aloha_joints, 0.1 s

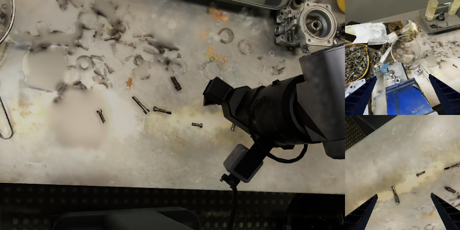R joints -92 -55 89 -136 104 -71 48, 228 -88 40, -3 8 -100, 53 84 5, 103. L joints 65 49 69 -130 125 52 137, 242 422 228, 76 -30 -58, -38 -93 -2, 103. Camera 156 199 716, 11 -26 -96, -3 -97 26
[1.143, 0.857, 1.206, -2.264, 2.181, 0.910, 2.398, 1.00, -1.608, -0.959, 1.552, -2.379, 1.823, -1.240, 0.834, 1.00]

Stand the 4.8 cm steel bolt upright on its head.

[1.143, 0.857, 1.206, -2.264, 2.181, 0.910, 2.398, 1.00, -1.759, -0.881, 1.718, -2.459, 1.930, -1.238, 0.919, 1.00]
